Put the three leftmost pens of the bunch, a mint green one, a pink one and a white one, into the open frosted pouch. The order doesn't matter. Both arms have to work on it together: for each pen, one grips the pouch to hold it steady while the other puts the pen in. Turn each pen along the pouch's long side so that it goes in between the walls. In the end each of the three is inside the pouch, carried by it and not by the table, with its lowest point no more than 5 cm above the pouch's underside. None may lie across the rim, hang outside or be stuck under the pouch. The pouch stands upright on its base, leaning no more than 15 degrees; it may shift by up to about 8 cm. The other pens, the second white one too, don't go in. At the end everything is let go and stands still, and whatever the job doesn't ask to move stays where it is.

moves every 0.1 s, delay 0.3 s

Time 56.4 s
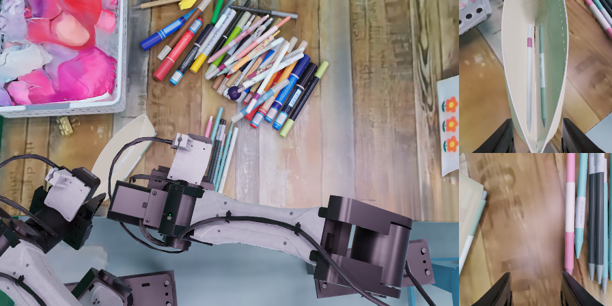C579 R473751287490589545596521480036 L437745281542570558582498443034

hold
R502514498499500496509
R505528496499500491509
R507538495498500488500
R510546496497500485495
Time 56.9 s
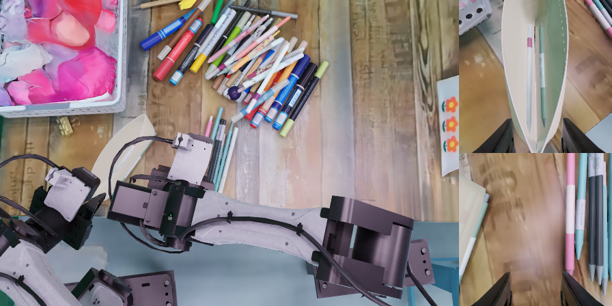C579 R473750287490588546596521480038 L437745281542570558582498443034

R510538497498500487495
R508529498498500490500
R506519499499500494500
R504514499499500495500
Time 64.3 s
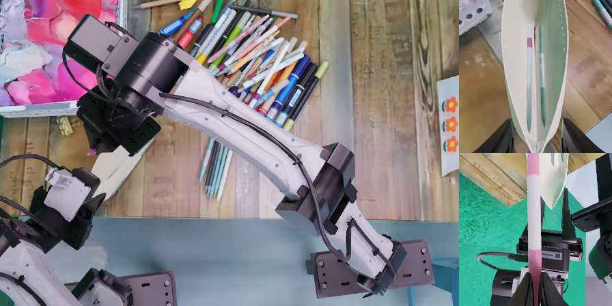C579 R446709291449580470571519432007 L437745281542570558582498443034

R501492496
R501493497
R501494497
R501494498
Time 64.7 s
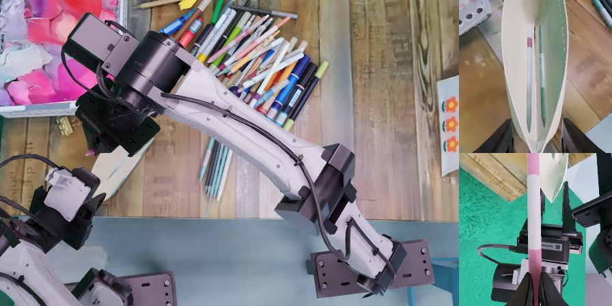C579 R446707290448579469571520432007 L437745281542570558582498443034

R501494498
R501494498
R501494499
R501494499
R501495499
R501496499
R501498500
hold
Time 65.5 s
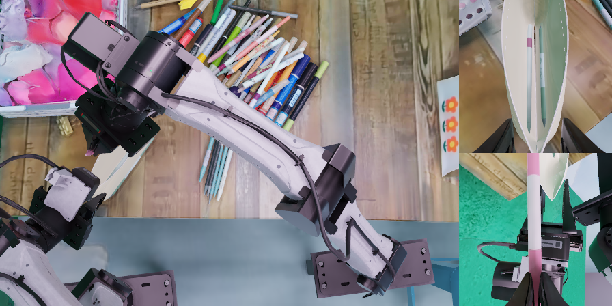C579 R446706290447579469571520432007 L437745281542570558582498443034

hold
hold
R500502500
hold
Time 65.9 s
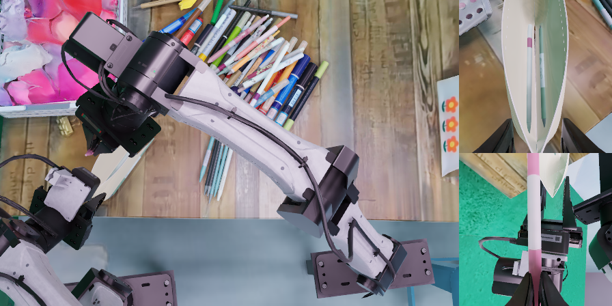C579 R446705290446579469570521432007 L437745281542570558582498443034

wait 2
R500502501
hold
R497515502499500497494
R494528503497500494494
R492543505495500490494
R490559507493500487494
R492564508493500489494
R497559508494500494494
R502551505495500497494
R507543502495500498494
R507528502497500500494
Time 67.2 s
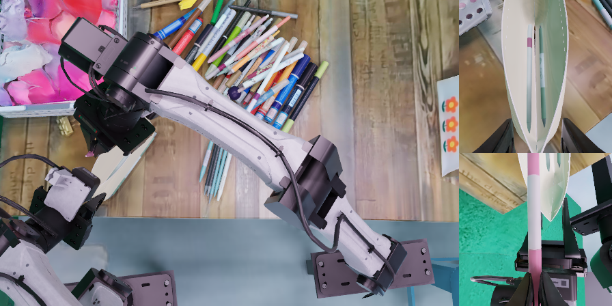C579 R444718292452581465572513431007 L437745281542570558582498443034

R506517501
R504507500
R504503500
R504501501
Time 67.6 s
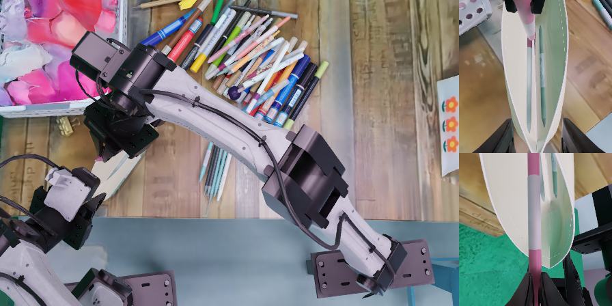C579 R444733292455581462572507431007 L437745281542570558582498443034

R503500501
R503500501
R503501502
R503501502
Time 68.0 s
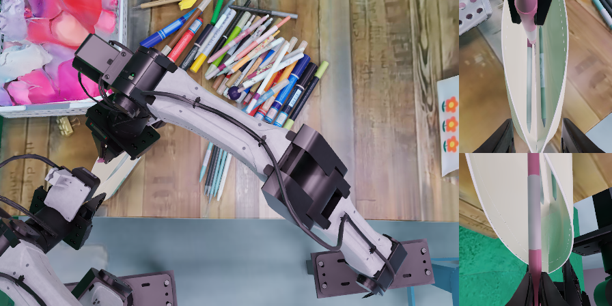C579 R444734292454580462572508431007 L437745281542570558582498443034

R502501501
hold
hold
hold
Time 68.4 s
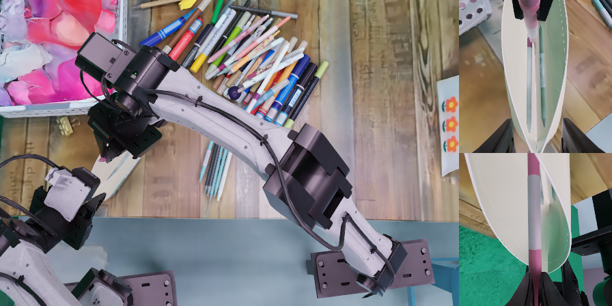C579 R445734293454580461572508431007 L437745281542570558582498443034

R500500500500500500516
R500500500500500499516
R500500500500500499512
hold
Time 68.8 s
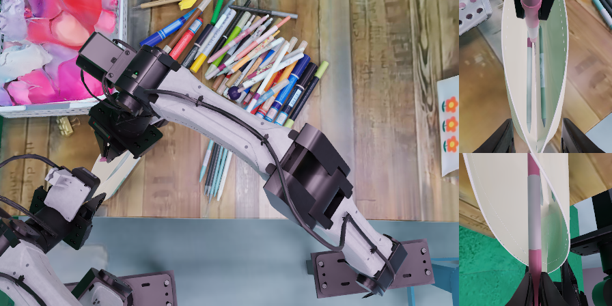C579 R445734293454580461572508431009 L437745281542570558582498443034

hold
hold
R504482502
R509464504
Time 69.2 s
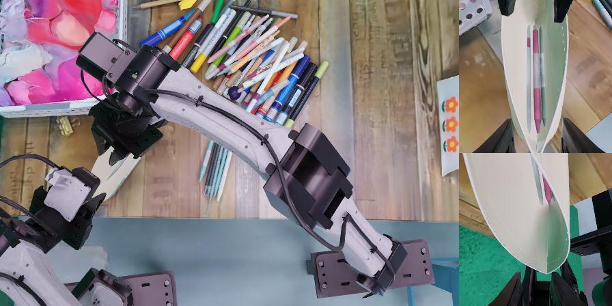C579 R445734293454580461572508431022 L437745281542570558582498443034

R524453501502500503513 L500500500500500500529
R538452497503500504513 L500500500500500500529
R543462492502500503512 L500500500500500500517
R538474489501499502506
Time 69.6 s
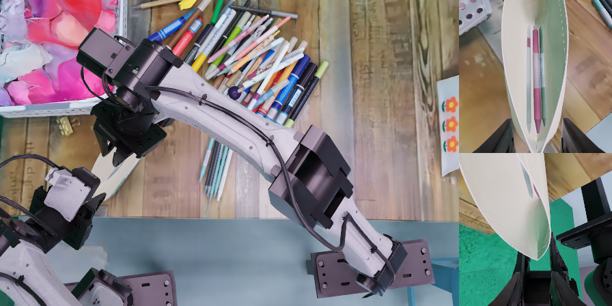C579 R448728292456580460572505431025 L437745281542570558582498443039

R522493492 L496488493
R510505495498499498500 L492476487
R503510498497499497500 L486459488502501503500
R503509499498500497500 L482449492504503507500
